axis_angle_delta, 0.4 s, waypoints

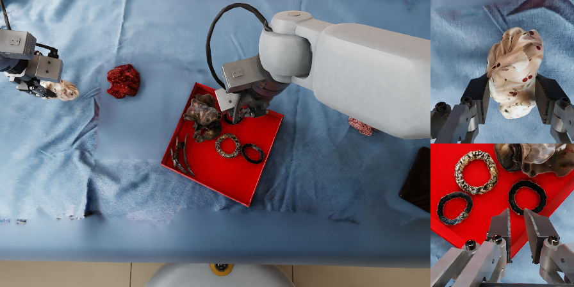R 515 -46 93, -6 20 -98, 96 30 1, 16. L 579 402 72, -1 -10 -99, -100 9 0, 41. Camera 293 -7 856, 19 2 -98, 1 -100 -2

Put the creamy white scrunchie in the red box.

right position: 0.0 -2.8 0.0; rotation: -0.93 -0.29 0.24 1.8; gripper: 2.8
left position: -1.4 -2.7 0.3; rotation: 0.13 0.09 -0.99 4.3; gripper: 1.7
